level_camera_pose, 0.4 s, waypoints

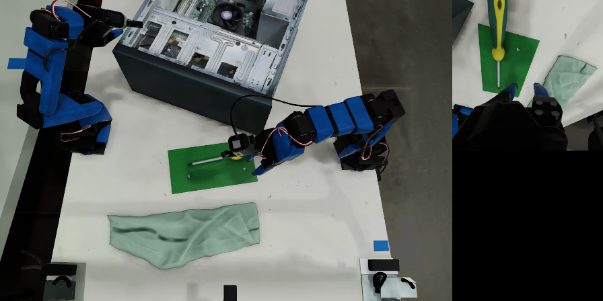R 78 578 176, -42 90 -12, 40 6 -91, 24. L -196 458 435, 39 67 63, -14 72 -68, 16. Camera 678, 3 94 34, 100 -4 0
R520644294458590488540506409024 L451614359539567563486572432016

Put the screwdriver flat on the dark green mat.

done
